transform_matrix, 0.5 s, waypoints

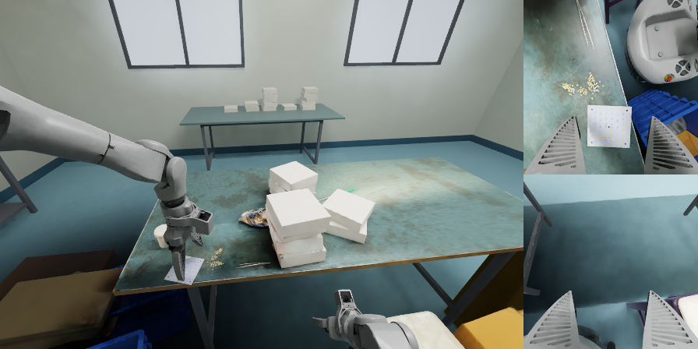R 438 -224 -193, 50 1 -87, 1 -100 0, 119. L 498 257 70, 0 -1 -100, -98 18 0, 119. Base. Camera 44 27 655, 86 0 -50, 0 -100 0
right matrix: 0.867 0.007 0.498 0.438 0.004 -1.000 0.007 -0.224 0.498 -0.004 -0.867 -0.193; gripper: 0.119
left matrix: -0.184 -0.983 0.002 0.498 -0.983 0.184 -0.006 0.257 0.005 -0.003 -1.000 0.070; gripper: 0.119
base: 0.000 0.000 0.000

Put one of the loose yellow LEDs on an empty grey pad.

left matrix: -0.185 -0.983 0.001 0.498 -0.983 0.185 -0.005 0.257 0.004 -0.002 -1.000 0.070
base: 0.022 -0.006 -0.002
